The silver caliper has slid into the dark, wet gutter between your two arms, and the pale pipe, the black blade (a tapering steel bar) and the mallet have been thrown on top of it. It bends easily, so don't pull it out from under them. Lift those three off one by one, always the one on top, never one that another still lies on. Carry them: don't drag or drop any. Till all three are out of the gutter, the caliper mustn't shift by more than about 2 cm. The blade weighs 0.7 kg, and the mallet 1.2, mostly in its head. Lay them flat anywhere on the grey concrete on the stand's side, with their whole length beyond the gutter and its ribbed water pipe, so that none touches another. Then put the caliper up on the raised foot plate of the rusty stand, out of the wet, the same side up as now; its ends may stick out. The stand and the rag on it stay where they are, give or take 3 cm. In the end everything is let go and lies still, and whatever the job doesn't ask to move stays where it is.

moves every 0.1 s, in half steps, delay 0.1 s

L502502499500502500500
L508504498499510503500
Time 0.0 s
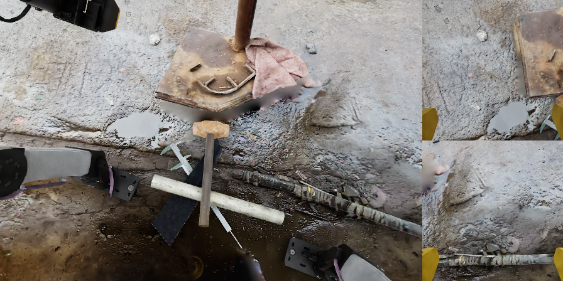C574 R605598278517588545593501463094 L440599342519587545592499462094

L519510497498520505500
L530518493498532510500
L543526491498546513500
L552536486497558515500
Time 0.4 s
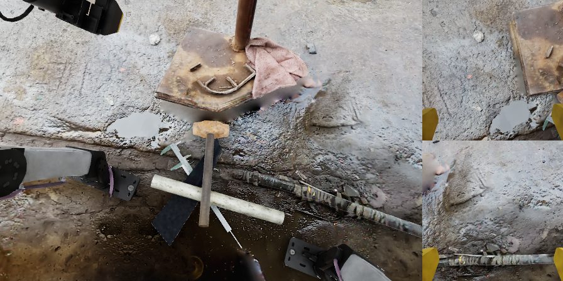C574 R605598278517588545593501463094 L443600341521587544589502454094

L560540484498568517500
L570542479499578516500
L575544471500588518500
L579546465502594517500
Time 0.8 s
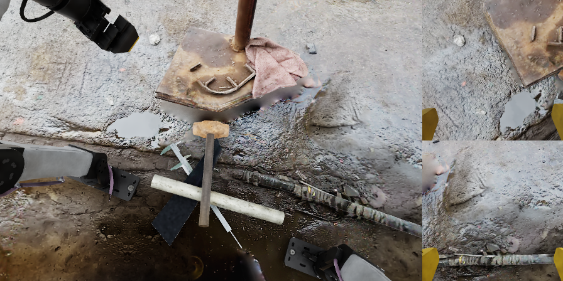C574 R605598278517588545593501463094 L452606339525590535568509427094

L581550457502600517500
L582552450503606514500
L581552444505610513500
L577552436504612512500
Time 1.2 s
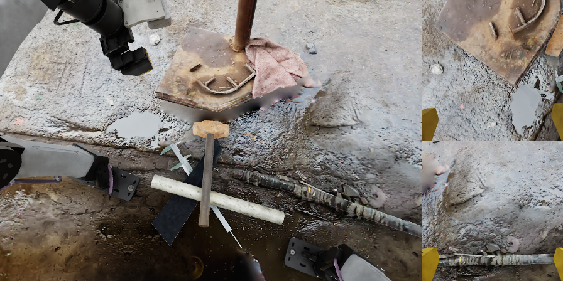C574 R605598278517588545593501463094 L464613332530593522523515404094

L574550431505614509500
L569550425504614507500
L563550422503612505500
L555550416501610502500
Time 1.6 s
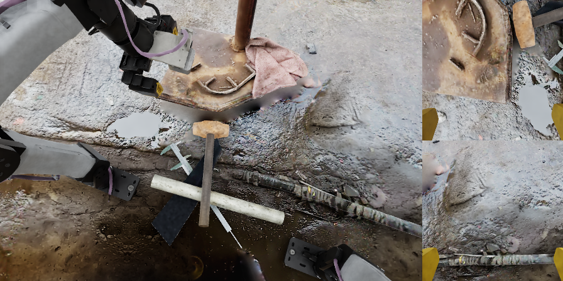C574 R605598278517588545593501463094 L476621323532594507467518407094

L548548416500606500500
L539544416499600498500
L534540419499594498500
L527536422496586497500
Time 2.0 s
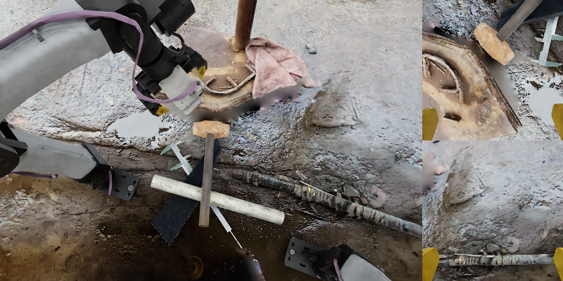C574 R605598278517588545593501463094 L484628311530595494425519437094

L521534428495578498500
L513530434494568497500
L508526442492558498500
L502520449490544498500
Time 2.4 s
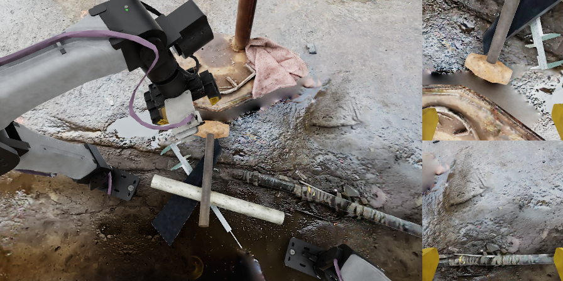C574 R605598278517588545593501463094 L488632303527595485407522470094

L502514461491532500500
L498512470489520501500
L494510476488510502500
L492508477488506504500
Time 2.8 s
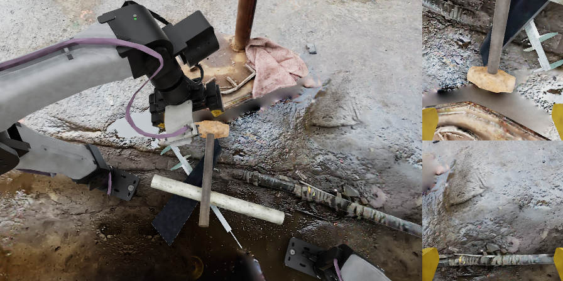C574 R605598278517588545593501463094 L489633300526595483404523484094

L491508478488504504500
L491508480488504504500
L492508481488502504500
L493504486491502505500
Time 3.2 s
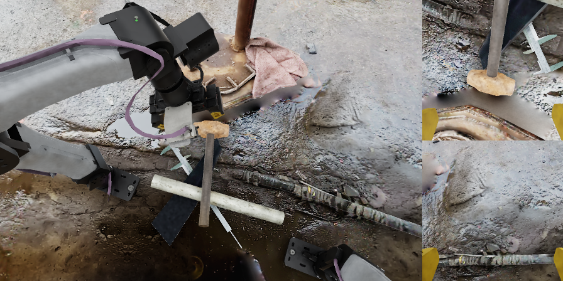C574 R605598278517588545593501463094 L489634298526595480404523485094

L493502490493500504500
L494500494
L496500497
hold
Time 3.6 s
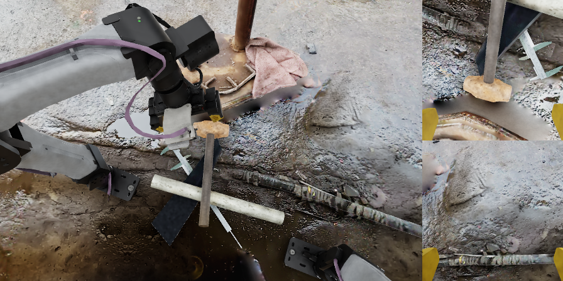C574 R605598278517588545593501463094 L489634297524594477403521485094

hold
hold
L502524504504500498485
L504550503506502494485
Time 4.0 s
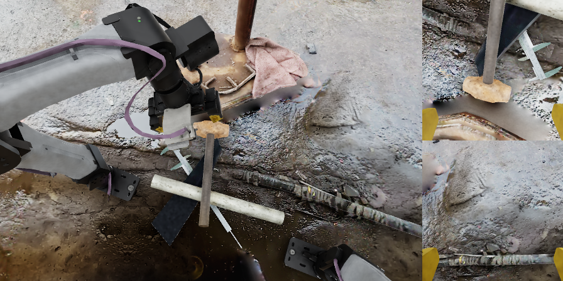C574 R605598278517588545593501463094 L488635296524594476403521485091

L510568506513504486477
L522566511521506475484
L536558517529508464476
L546554523533508460484
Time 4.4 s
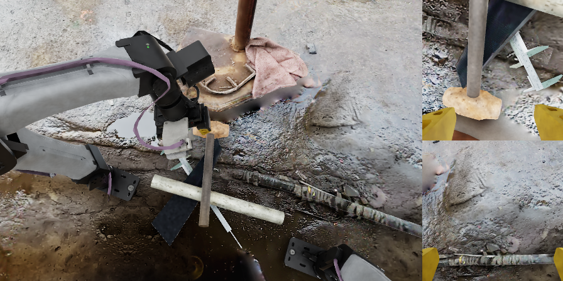C574 R605598278517588545593501463094 L486648294523594476403520487061

L554554526534506462491
L561552529532504463500
L568550530529502469500
L570548529524500473500
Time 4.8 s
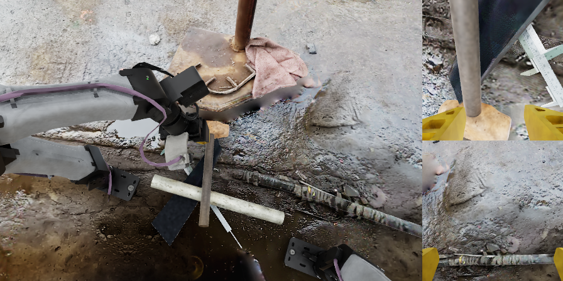C574 R605598278517588545593501463094 L488660293533593482406532494048

L569550527519498481500
L562552524515494485500
L549530524514492488500
L531516520511492492500
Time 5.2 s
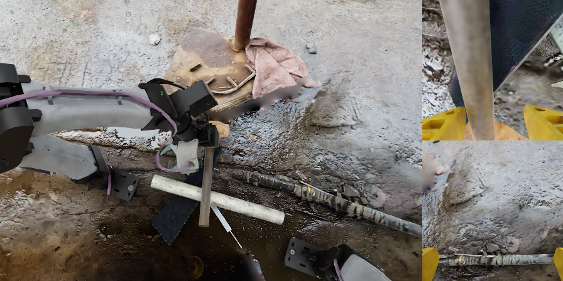C574 R605598278517588545593501463094 L495670293538591485407538497048

L523496522511492490500
L520492521511494492500
L514494518508494494500
L511496517509494495500
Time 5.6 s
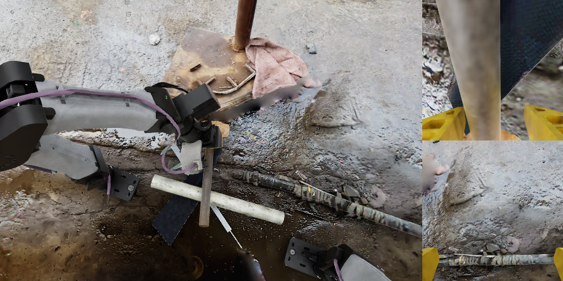C574 R605598278517588545593501463094 L497671294540591487408539497048

L509496513507496496500
L506496511505498497500
L505498504504498498460
L503498501502500499460
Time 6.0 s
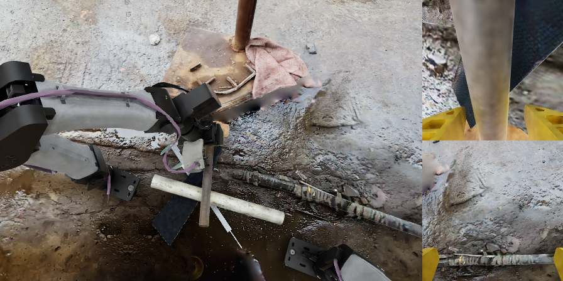C574 R605598278517587545593501463094 L498671296541591491409541497038

L500498500500500500472
L497500499500502500478
L497500499500502500478
L497500499500502500478
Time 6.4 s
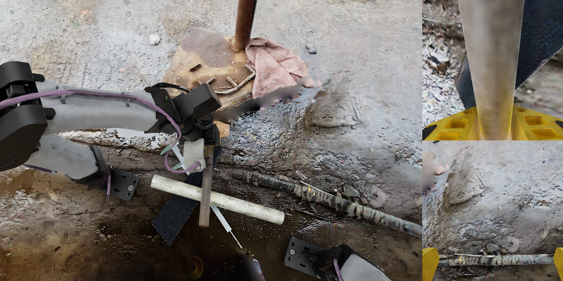C574 R605598278517587545593501463094 L499671296542590491409542496023

L497480499
L496460497
L492440489
L491420482
L498404474500504491490
L514390470501504481490
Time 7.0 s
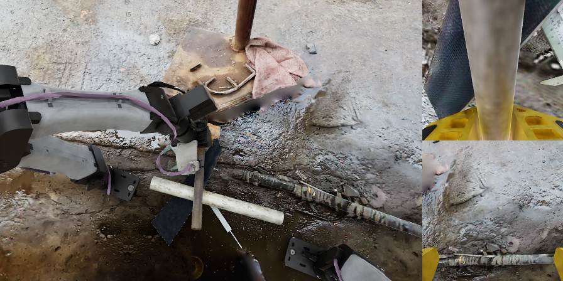C574 R605598278517587545593501463094 L491670294532594491405531495023

L528380467499504473490
L534376471499500469490
L544392486499498469490
L553410497499496469490
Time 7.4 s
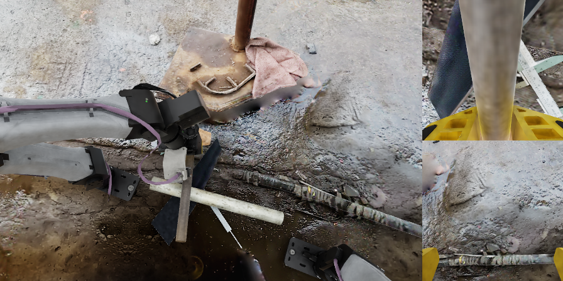C574 R605598278517587545593501463094 L486662288528595491404528498023

L556426504500496470490
L560432507499498469490
L563430507500498466490
L566430506500500466490
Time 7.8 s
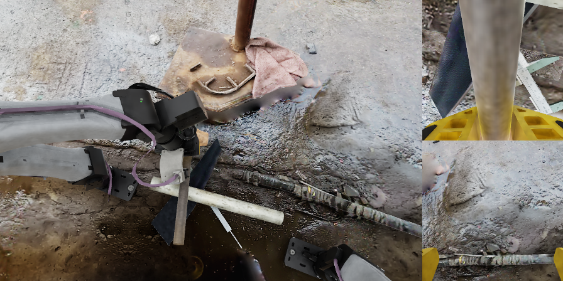C574 R605598278517587545593501463094 L484661287527596491404527497023

L564432505500500466490
L556442504498500471490
L540462499498502479490
L523482497496502488490
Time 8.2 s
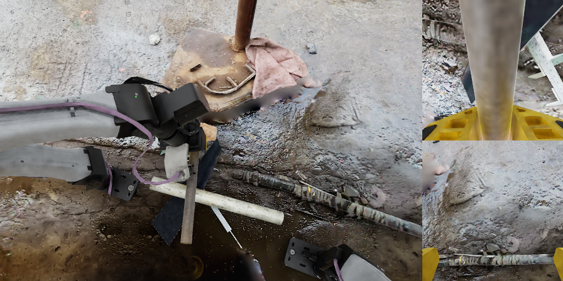C574 R605598278517587545593501463094 L490653288537592493407537496023

L507498496
hold
hold
hold
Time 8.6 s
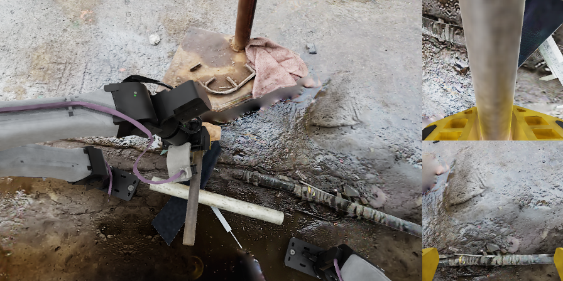C574 R605598278517587545593501463094 L492652288540591491408540497023

hold
L496476505503492501490
L491450509506484503490
L479430520507474505490
L467418536513468507490
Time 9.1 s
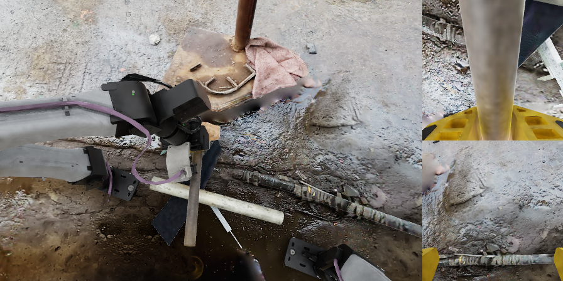C574 R605598278517587545593501463094 L492649287540591491408540493023

L447432550515460512490
L430450560515456519490
L416472567514452527490
L410480570515450528490
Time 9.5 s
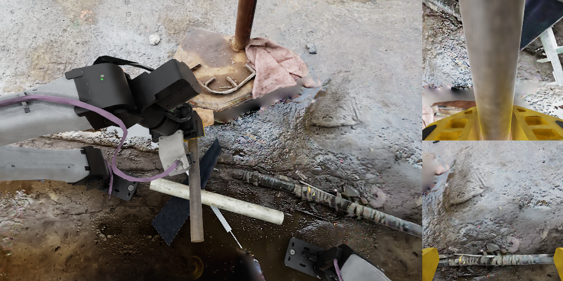C574 R605598278517587545593501463094 L488637292542591500411541480023

L410482570517450527490
L411480572516450526490
L410482573516448526490
L410486575517448527490
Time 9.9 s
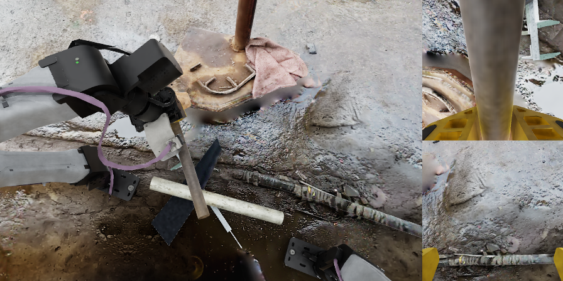C574 R605598278517587545593501463094 L477634301532594511415533460023

R477510494498492501500 L407490572516446530490
R454520490496486502500 L404494571515446533490
R433528484494478501500 L401494570512446535490
R422526480496472500500 L401498570510446536490
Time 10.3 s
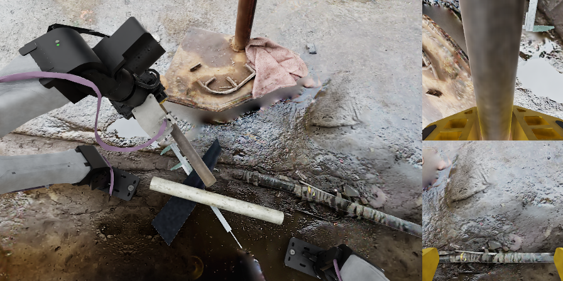C574 R601601278514589544594502466094 L466632310521596520425529440023

R421526479496468500500 L401500570507448535490
R422530476493468499500 L400504569505448536490
R421534479491464500492 L399504565503450532490
R422536476488462499492 L398504563502452529490
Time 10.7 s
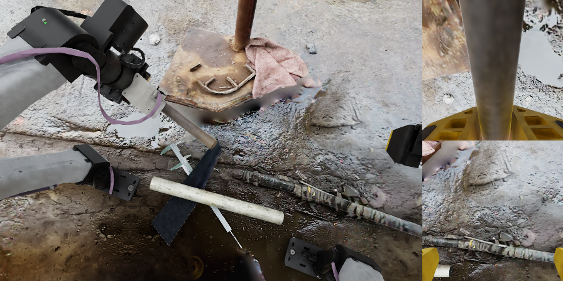C574 R588605275506590544598502483093 L456632320509597524442525422023

R423536475492460498493 L397504561502454526490
R422534473495458498500 L399504561500456525490
R424534472498456496495 L400506560500460525490
R425530478501456497500 L403506560499462523490
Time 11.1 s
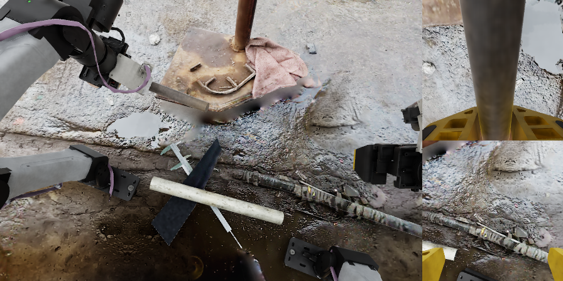C574 R574611272496592540600502505084 L444632329501597524463523410023

R424532481502454499494 L403508560501464522490
R425532486502454499500 L402510559499466523490
R425532486499454498494 L404514558497470524490
R422530485499454498500 L405516555496472522490
